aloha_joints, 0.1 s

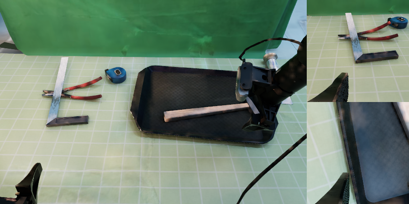R joints 6 97 -69 13 52 -78, 364 -222 112, 21 18 -96, 96 -24 17, 100. L joints -1 0 2 -5 17 6, 181 292 144, 97 -4 -25, -5 -100 -4, 100. Camera 13 24 528, 66 0 -75, 2 -100 2
[-0.015, 0.008, 0.033, -0.081, 0.288, 0.110, 1.00, 0.100, 1.691, -1.207, 0.229, 0.913, -1.361, 1.00]

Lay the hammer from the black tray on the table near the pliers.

[-0.015, 0.008, 0.033, -0.081, 0.288, 0.110, 1.00, 0.121, 1.860, -1.407, 0.250, 1.022, -1.535, 1.00]
